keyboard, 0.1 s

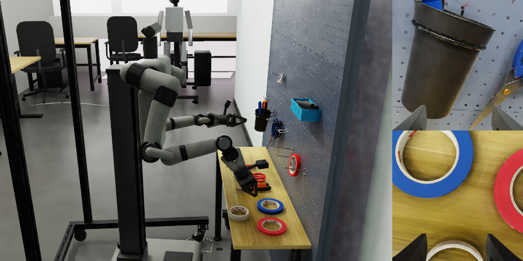R 233 796 1450, 49 87 10, 19 1 -98, 41. L 258 684 2031, 98 -3 -18, -18 -23 -96, 45. Base. Camera 907, 0 34 94, 100 0 0

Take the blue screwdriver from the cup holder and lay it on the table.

L> a1 r14 w12 k2 l4
